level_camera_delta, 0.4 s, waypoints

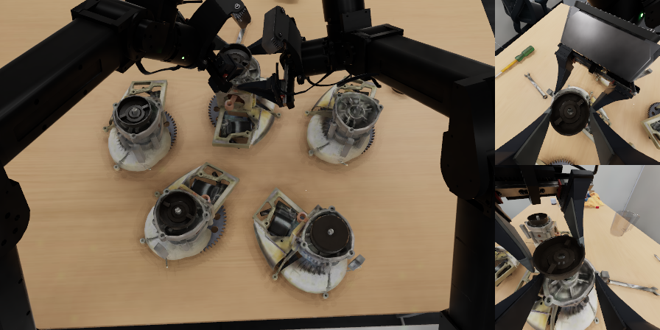R 8 594 456, -93 36 6, 7 1 100, 71. L -18 553 448, 64 68 36, 50 -2 -86, 52. Camera 709, 1 91 42, 100 -1 0

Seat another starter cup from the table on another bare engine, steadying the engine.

R501501499500500500482 L506498509503500499460
